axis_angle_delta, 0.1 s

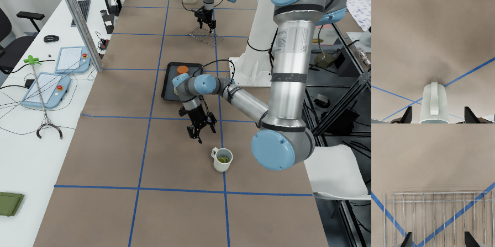R 276 -384 56, 1 1 -100, 77 -64 0, 88. L 288 579 108, -43 49 -76, -75 -67 0, 87. Camera 374 1111 1008, 2 -56 -83, -100 -3 0

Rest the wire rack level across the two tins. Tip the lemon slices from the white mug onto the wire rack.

right position: -0.1 -0.5 0.1; rotation: -0.46 0.88 0.16 0.5
left position: -0.1 0.4 0.1; rotation: 0.54 0.71 -0.46 0.3; gripper: 8.8
